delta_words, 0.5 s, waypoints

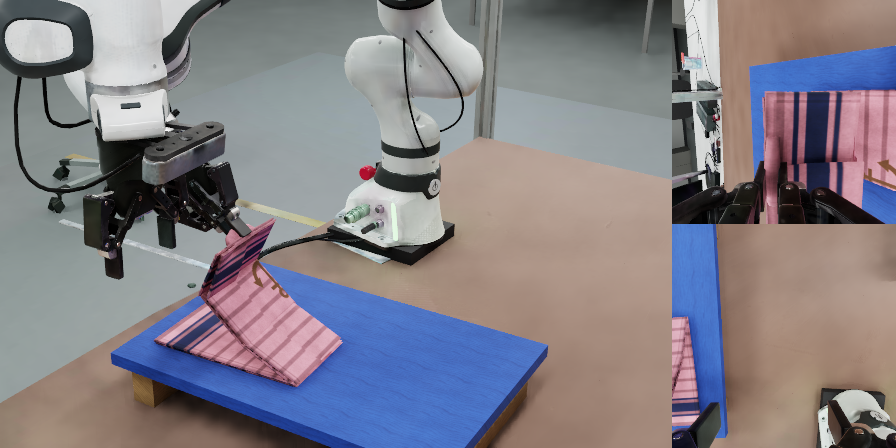R -227 541 1074, 0 100 -1, -52 0 -86, 87. L -140 617 1320, 67 63 -40, -53 78 33, 12. Camera 892, 0 42 91, 100 0 0

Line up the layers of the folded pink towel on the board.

R right 0 open 1 L left 77 down 81 away 42 tipnear 7 tipright 12 close 12
